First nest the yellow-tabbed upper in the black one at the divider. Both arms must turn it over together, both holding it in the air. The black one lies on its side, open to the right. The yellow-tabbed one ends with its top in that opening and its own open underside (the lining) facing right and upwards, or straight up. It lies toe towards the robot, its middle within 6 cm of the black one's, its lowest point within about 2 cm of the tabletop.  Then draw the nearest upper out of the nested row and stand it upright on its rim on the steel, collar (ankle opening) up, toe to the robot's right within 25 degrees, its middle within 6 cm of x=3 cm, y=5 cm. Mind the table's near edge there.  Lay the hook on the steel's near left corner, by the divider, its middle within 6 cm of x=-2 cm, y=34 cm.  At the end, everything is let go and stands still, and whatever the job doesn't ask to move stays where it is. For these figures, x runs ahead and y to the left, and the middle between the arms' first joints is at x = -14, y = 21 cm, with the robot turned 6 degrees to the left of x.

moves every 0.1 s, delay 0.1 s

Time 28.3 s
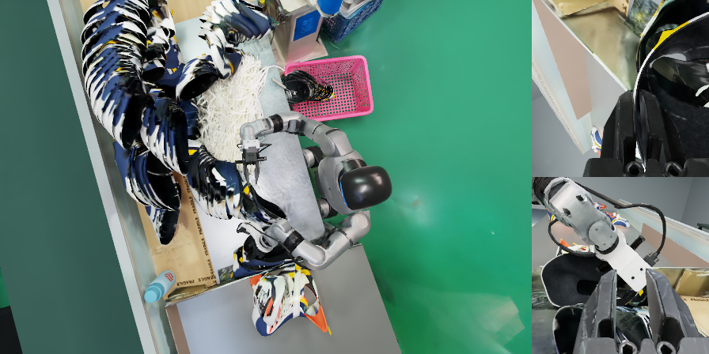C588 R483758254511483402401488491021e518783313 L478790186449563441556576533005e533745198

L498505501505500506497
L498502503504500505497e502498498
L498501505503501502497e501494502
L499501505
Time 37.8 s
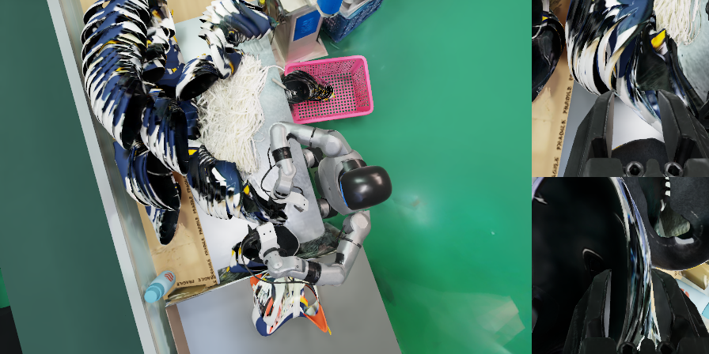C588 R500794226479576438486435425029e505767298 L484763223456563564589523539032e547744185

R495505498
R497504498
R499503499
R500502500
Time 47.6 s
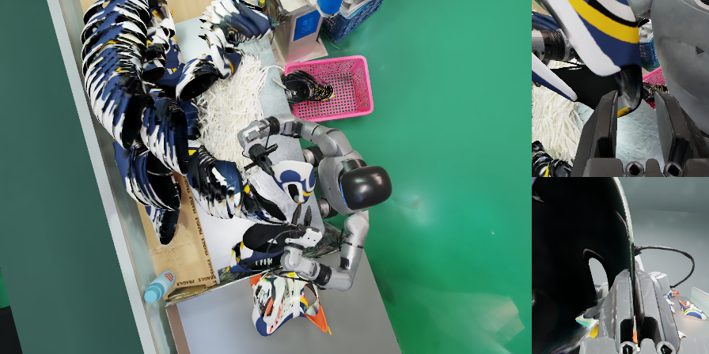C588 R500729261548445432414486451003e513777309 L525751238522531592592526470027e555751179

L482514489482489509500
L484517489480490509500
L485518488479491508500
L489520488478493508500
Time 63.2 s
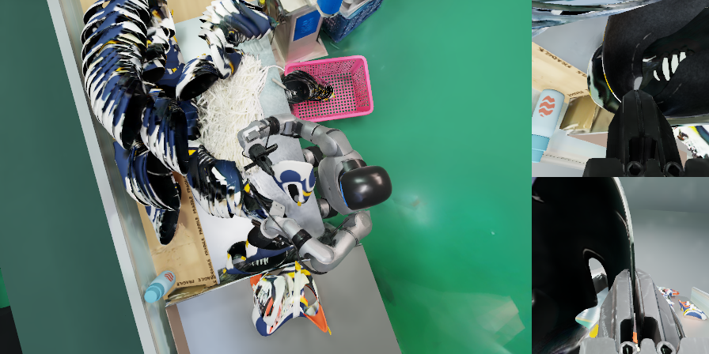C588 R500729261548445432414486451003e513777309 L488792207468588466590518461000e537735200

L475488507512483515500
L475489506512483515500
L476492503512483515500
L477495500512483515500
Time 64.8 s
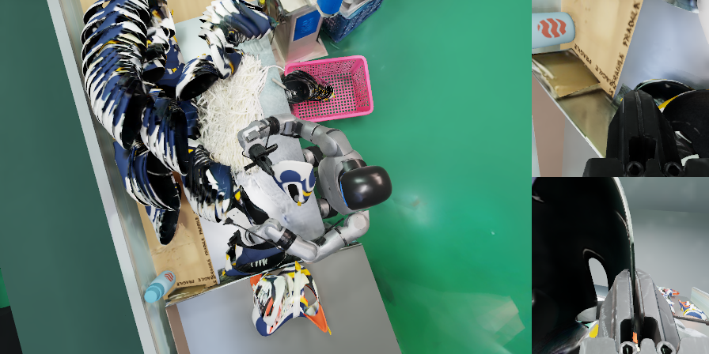C588 R500729261548445432414486451003e513777309 L461793202436572473555567550000e529756201

L488499492515486512500
L489498492515485512500
L490496492516485512500
L489495491515485513500
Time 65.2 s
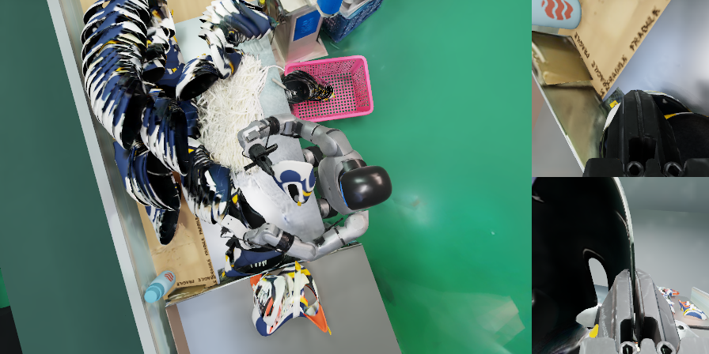C588 R500729261548445432414486451003e513777309 L457794198432568472535563569000e529762201

L490496493515486512500
L491498491515486511500
L494498488516485510500
L492498490516486511500
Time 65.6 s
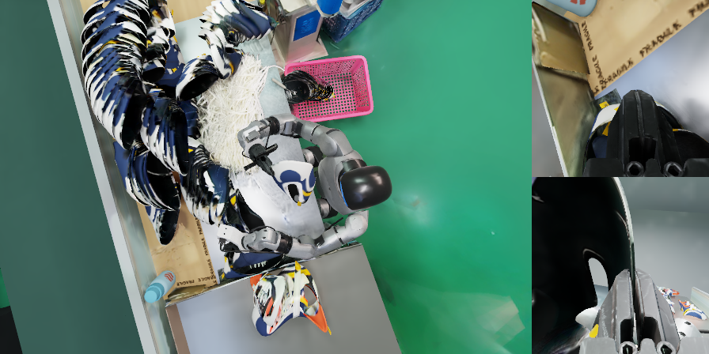C588 R500729261548445432414486451003e513777309 L455794193430565470513553584000e528765201

L493497493516486511500
L493495493516486511500
L494495495516486510500
L495494496516486510500
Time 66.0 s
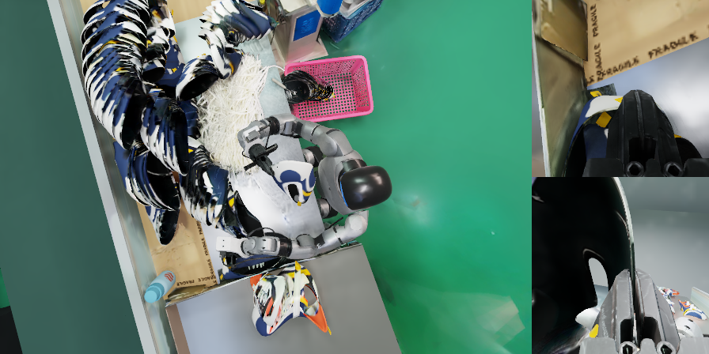C588 R500729261548445432414486451003e513777309 L455795188430564468492538592000e529767201

L495493496517486511500
L495492497517487511500
L496490497517487511500
L498490496517487510500
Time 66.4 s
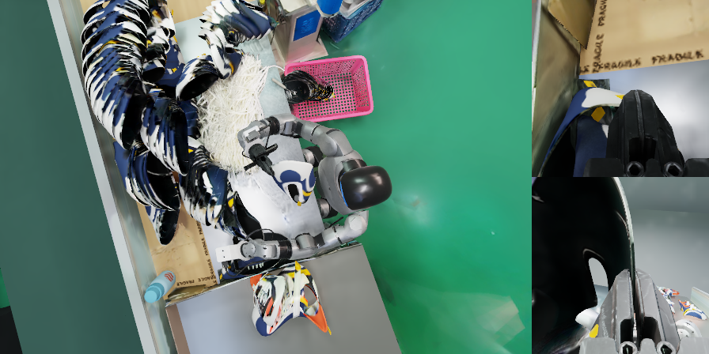C588 R500729261548445432414486451003e513777309 L454796185430563466471519594000e529769201

L499489496518487510500
L499488496518487510500e500505503
L497488499512492508500e499503503
L498487497509492507500
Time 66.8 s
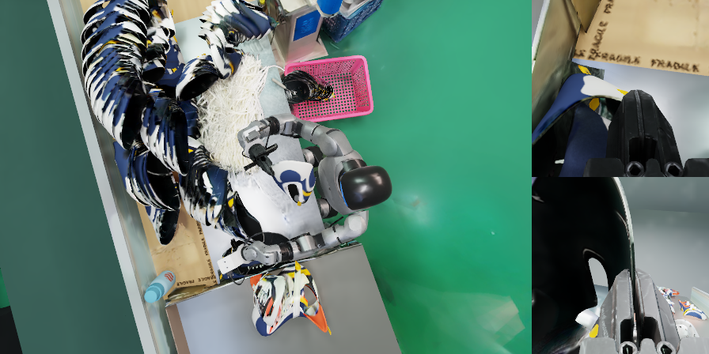C588 R500729261548445432414486451003e513777309 L455796183431565467455497589000e529772201

L500487493508491507500
L499488495510492507500
L498486498511492508500
L498486497511492508500
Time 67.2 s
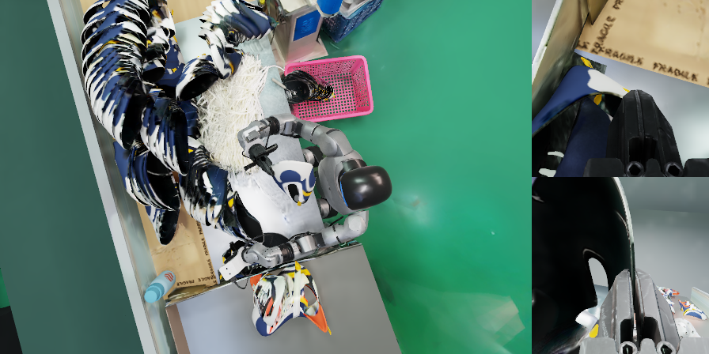C588 R500729261548445432414486451003e513777309 L457796180433566466445487582000e530773202

L498487497511492508500
L497487499507495507500
L496487501503498506500
L496487503500500505500
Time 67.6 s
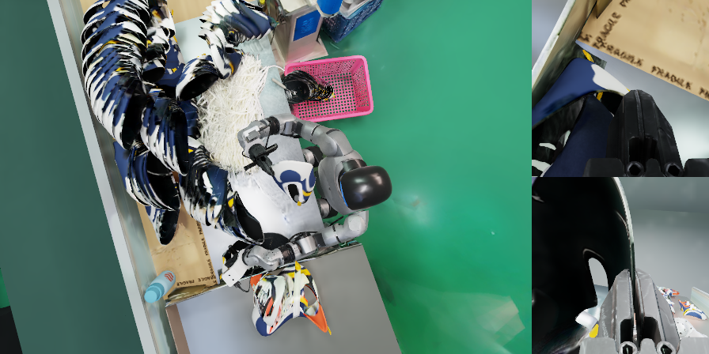C588 R500729261548445432414486451003e513777309 L457796179433567467438476575000e530774202

L496487503499501504500
L495487503499501504500
L496488503500502504500
L496489502499501504500
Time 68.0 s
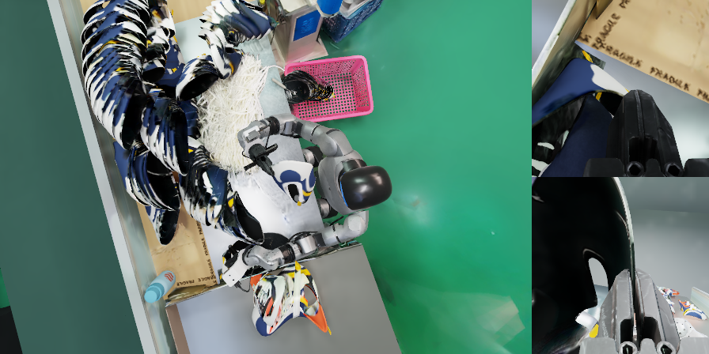C588 R500729261548445432414486451003e513777309 L457795179433566466438475574000e530774202

L497491502499501503500
L499496500
L499498500
hold
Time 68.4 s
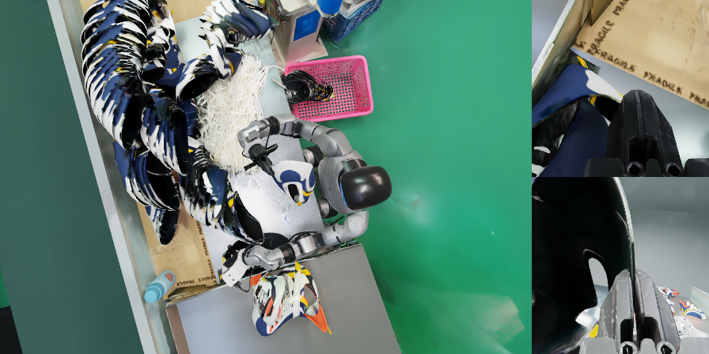C588 R500729261548445432414486451003e513777309 L456793180431564467440474575000e530774202

hold
hold
hold
L506484501500500499532
L512468501500500499532
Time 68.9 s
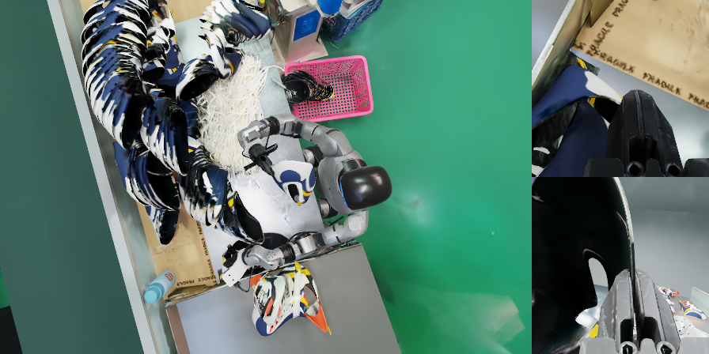C588 R500729261548445432414486451003e513777309 L456792180431564466439474575005e530773202

L516456503501501500522
L517455503501501501505
L516460504500503501500
L514464505500505500500
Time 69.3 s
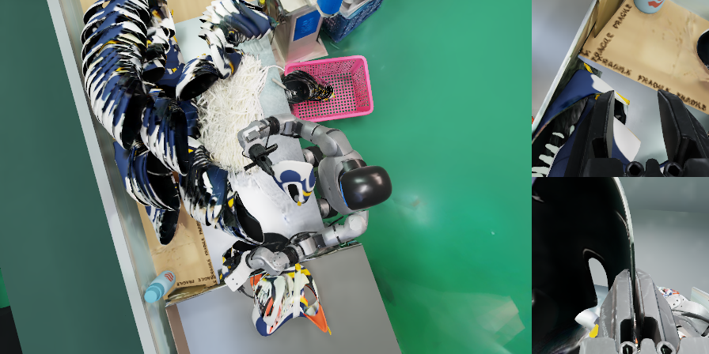C588 R500729261548445432414486451003e513777309 L461777180430563466440474575032e529769201

L509475506498510501500
L506484508497515502500
L503493509496519502500
L500495512495522503500
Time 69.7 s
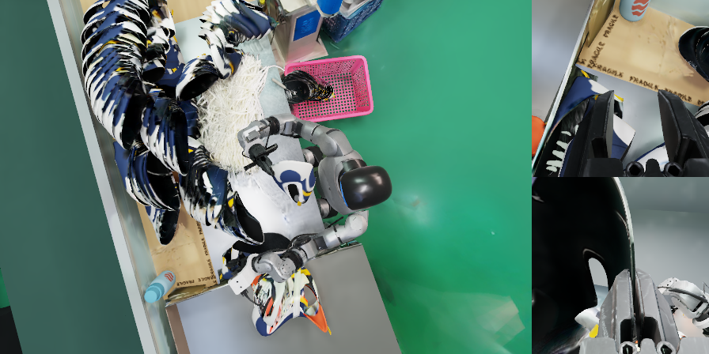C588 R500729261548445432414486451003e513777309 L464768182425560473450474582032e529764199

L500496514495523503500
L501497516494523503500
L505498516494522502500
L506497517495522502500
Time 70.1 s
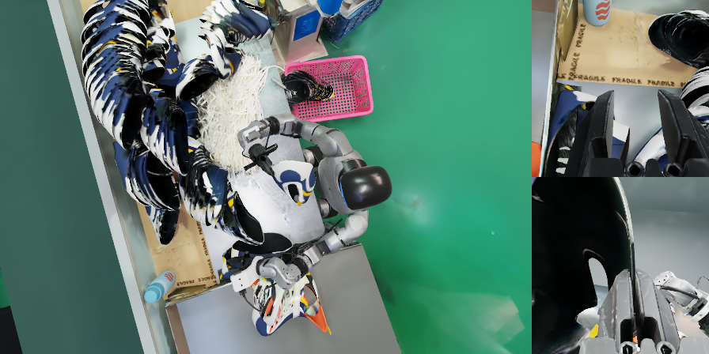C588 R500729261548445432414486451003e513777309 L464765186417555492476477594032e533762194

L509499518496522502500
L510498518496522502500e517492482
L512496520496522502500e518491483
L514497523497523501500
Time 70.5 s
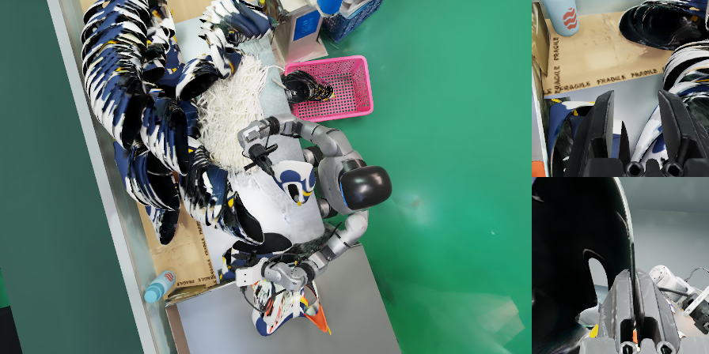C588 R500729261548445432414486451003e513777309 L467762191415552510501483598032e538760188

L515496527498524502500
L517494523498523503500
L518494520499522503500
L519493519499522504500
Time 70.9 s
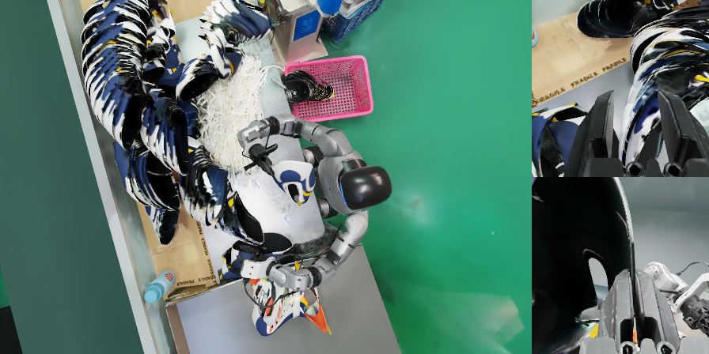C588 R500729261548445432414486451003e513777309 L473760200420550533531486594032e543757184

L519493518499521504500
L519493517499521505500
L520493517500521505500
L521493516501521506500
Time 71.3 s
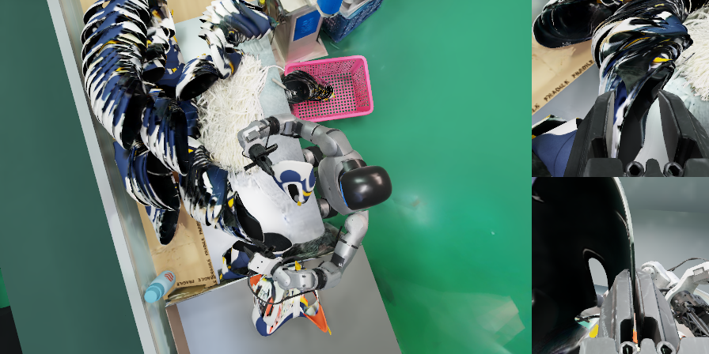C588 R500729261548445432414486451003e513777309 L480758207430548553556489582032e548755182

L522494516502521506500
L522495515502521506500
L522494515502521506500
L522494514503520507500
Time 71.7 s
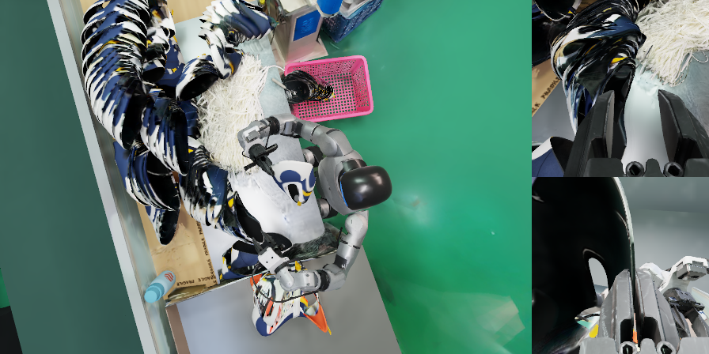C588 R500729261548445432414486451003e513777309 L488756215445543571577493564032e551756180

L523495513504520507500
L524494514504520508500
L526491514505520509500
L526491514505520509500
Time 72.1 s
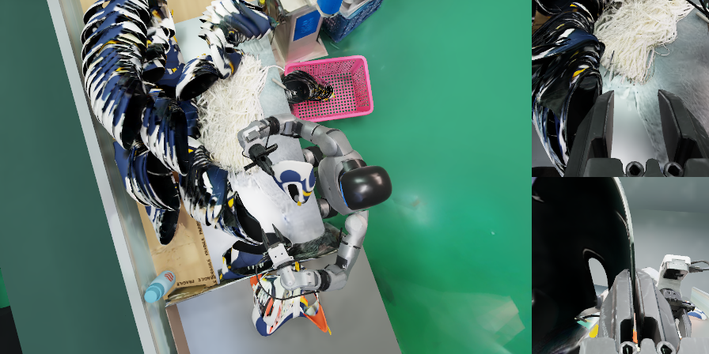C588 R500729261548445432414486451003e513777309 L497756221463539584591497541032e552757179

L527490515506520508500
L527490516507520508500
L528491516508521508500
L528491516508521508500
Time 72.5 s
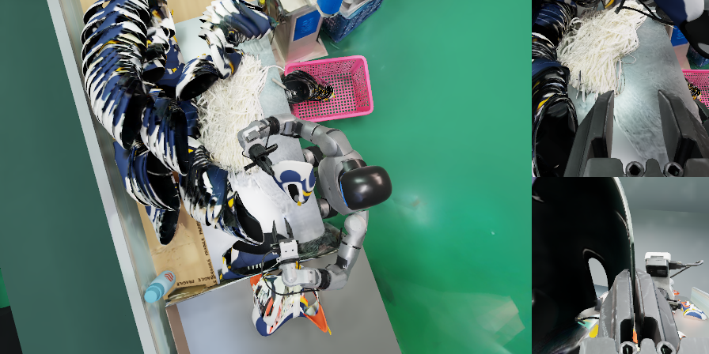C588 R500729261548445432414486451003e513777309 L507755227483533593599504517032e553760179

L528490515508520508500
L528490514508520508500
L518492508506513505500
L516492506506511504500
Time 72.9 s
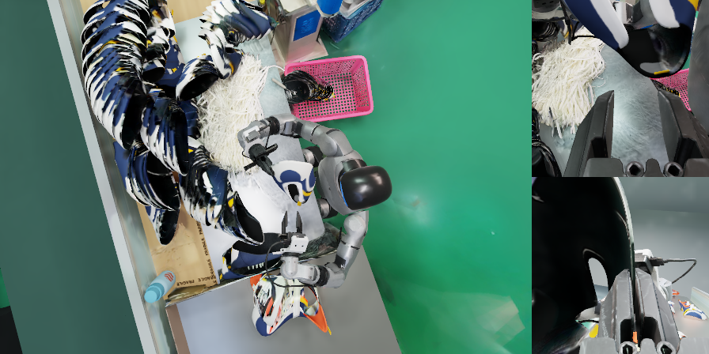C588 R500729261548445432414486451003e513777309 L517753234506527596599512491032e552763179

L515493506506511504500
L517493507507512504500
L510494503506507503500
L508494502505505502500
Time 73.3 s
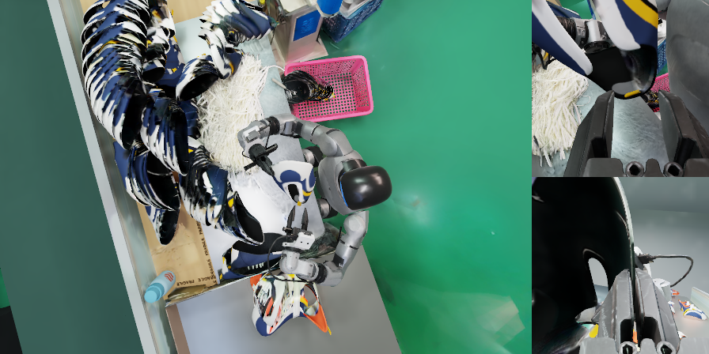C588 R500729261548445432414486451003e513777309 L523752237519524595596516477032e550764180

L507494502505505502500e501499499
L507494502505505501500e501499499
L505495501504504501500
L504495501504503501500
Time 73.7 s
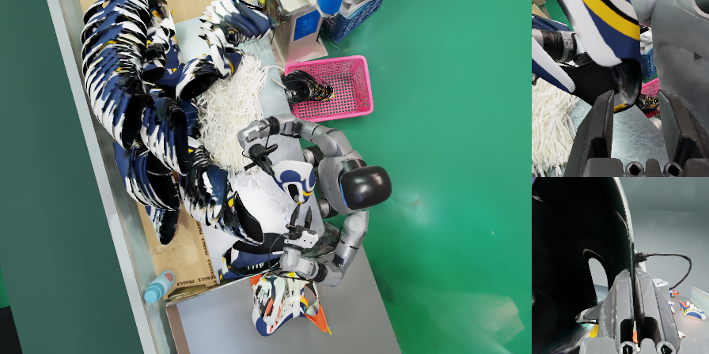C588 R500729261548445432414486451003e513777309 L526751238525522594594519470032e550764180

L504495502504503501500
L505495502504504501500
L504495501504503501500
L501495499504501501500
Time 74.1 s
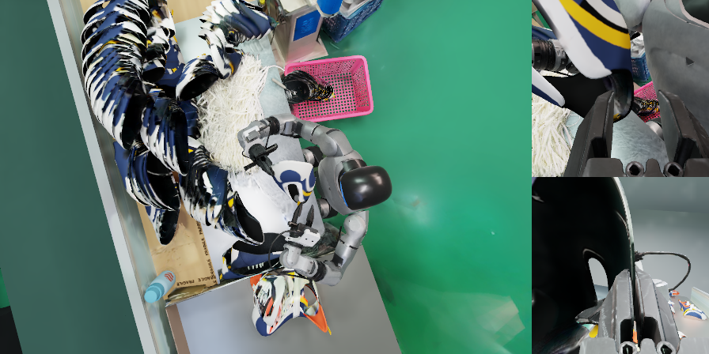C588 R500729261548445432414486451003e513777309 L528751240530521593591521465032e549764180

L499496498504500500500
L498496498503499500500
L498496497503499500500
L497496497503499499500
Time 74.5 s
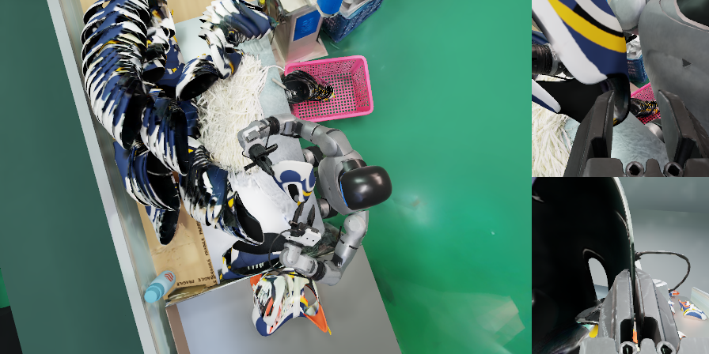C588 R500729261548445432414486451003e513777309 L529751240532521592591522464032e549764180

L498496498
L498497499
hold
hold
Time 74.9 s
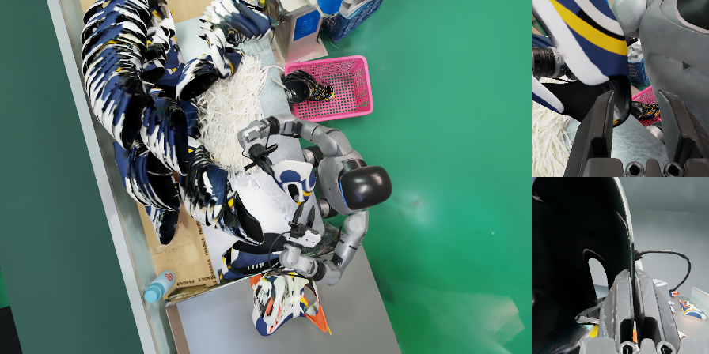C588 R500729261548445432414486451003e513777309 L528750240532519593591522465032e549765180

hold
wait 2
L500503507499501499500
L500506512498502498500
L500507512498502498500
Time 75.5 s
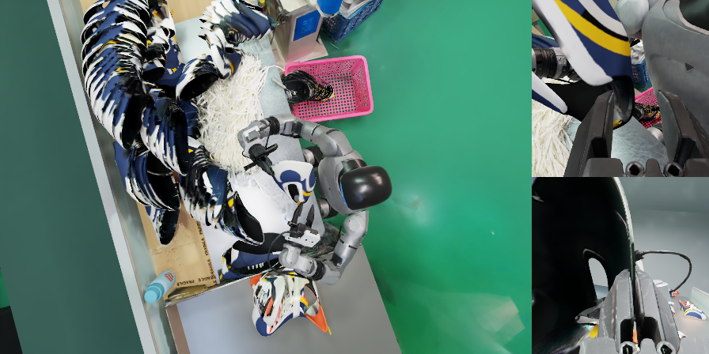C588 R500729261548445432414486451003e513777309 L528750241532518593591521465032e548765181

L501507511497501499500
L501506510
L502505509497501500500
L501504507
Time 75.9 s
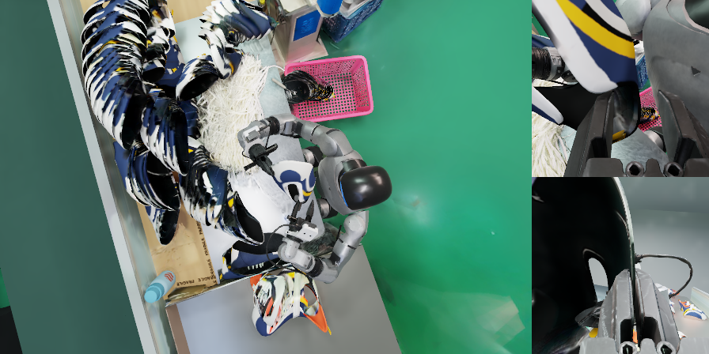C588 R500729261548445432414486451003e513777309 L528752244534518592591519463032e547766182

L501504507
L502504507
L503504507
L503504507
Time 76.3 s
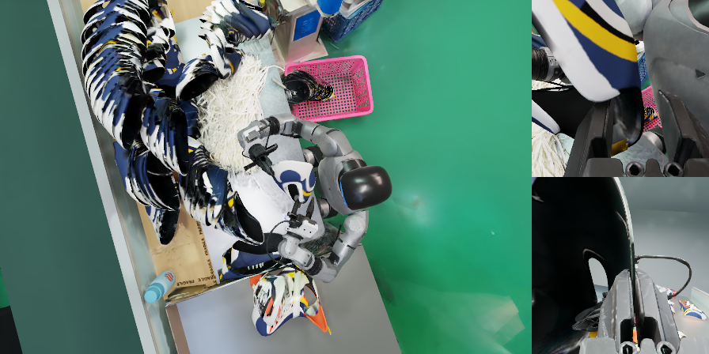C588 R500729261548445432414486451003e513777309 L529753246534519592591518463032e546766182

L502503505
L501502502
L501501501500500500468
L501501501500501500468
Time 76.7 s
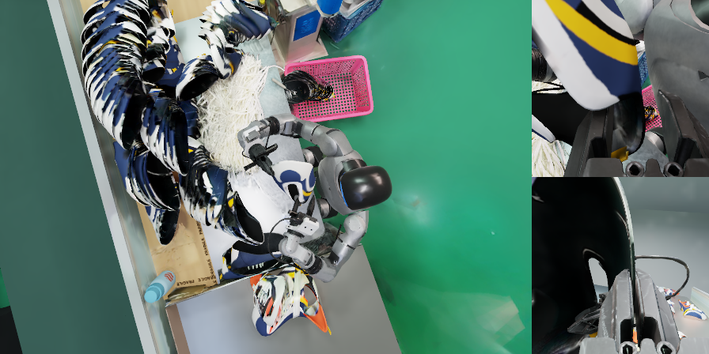C588 R500729261548445432414486451003e513777309 L529753248534519592591519463025e546766183

L501501500500501500482
L501500500500501500492e502495499
L501500500500501501492e502495498
L501500500500501501492
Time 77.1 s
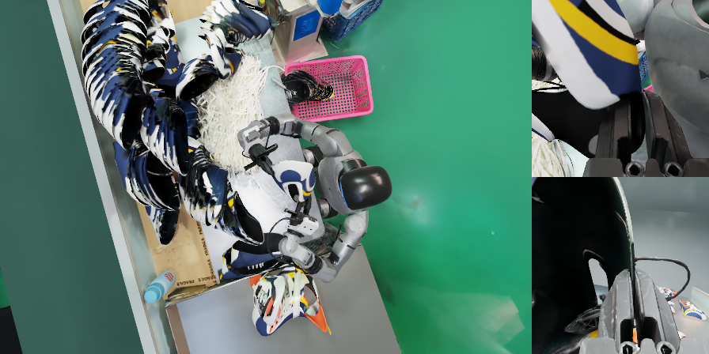C588 R500729261548445432414486450003e513777310 L529753248534519592591518463009e546766182

hold
hold
hold
hold
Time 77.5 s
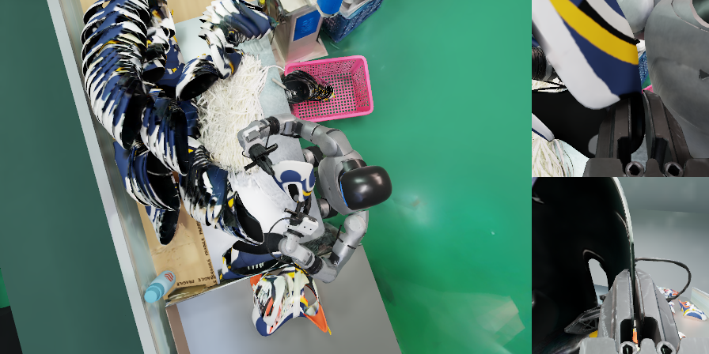C588 R500729261548445432414486450003e513777310 L529754248534519592591518463009e546765182

R500501500500500500524
R500501500500500500524
R500501500500500500516
hold
